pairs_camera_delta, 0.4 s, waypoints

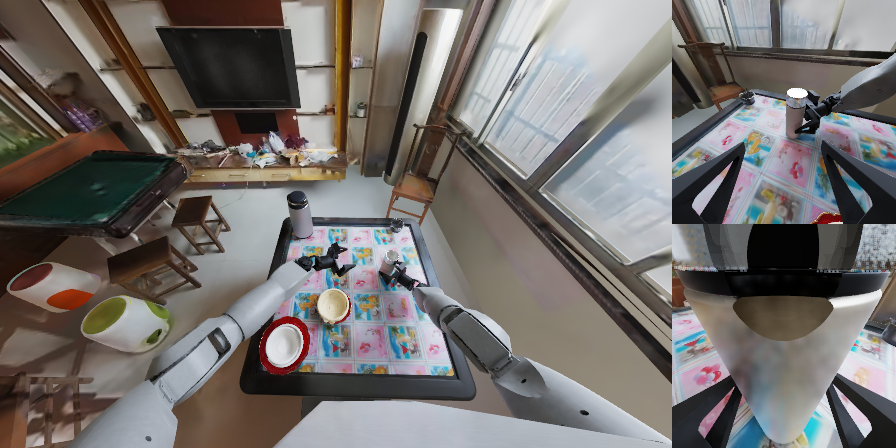R 268 233 1012, -66 -42 62, 74 -52 44, 87. L 60 153 854, 90 -9 42, 35 71 -61, 90. Base. Camera 985, 0 -66 -75

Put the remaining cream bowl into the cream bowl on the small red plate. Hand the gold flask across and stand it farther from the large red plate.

R: position x=+1 y=-2 z=+0 grip=+3 | L: position x=+1 y=+2 z=-1 rotation rx=+0.3 ry=+0.4 rz=-0.1 grip=+1 | base forward=+0 left=+0 turn_left=+0.0
